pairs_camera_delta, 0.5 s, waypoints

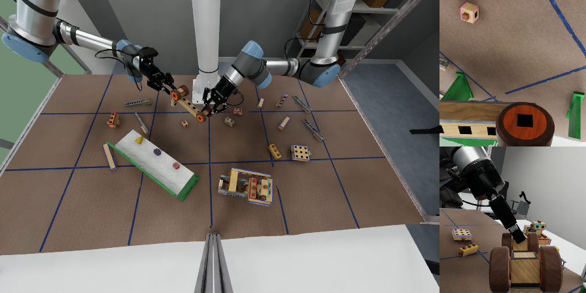R -244 -284 677, 74 67 2, -54 61 -58, 41. L -64 -164 639, -63 66 41, 73 68 4, 31. Camera 809, 5 -42 -91

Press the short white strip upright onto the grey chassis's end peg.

R: position x=-26 y=-31 z=-14 rotation rx=+0.0 ry=+0.1 rz=-0.1 grip=+1 | L: position x=+0 y=+0 z=+0 grip=-31
